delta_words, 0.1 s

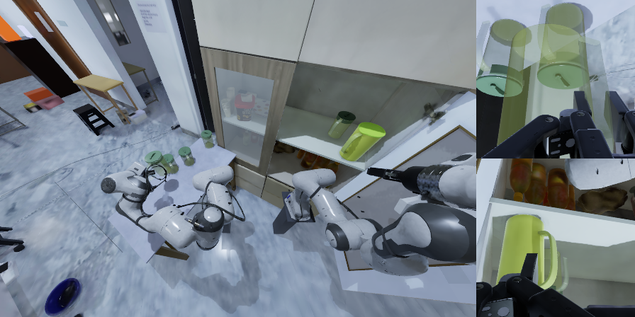R 521 443 280, 18 76 62, -96 0 28, 89. L -589 777 517, -11 73 68, -98 4 -20, 21. Camera 1104, -1 78 63, 100 1 0

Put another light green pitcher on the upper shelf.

R right 0 tipaway 0 L right 68 up 72 away 17 tipaway 3 cw 7 tipleft 2 close 21
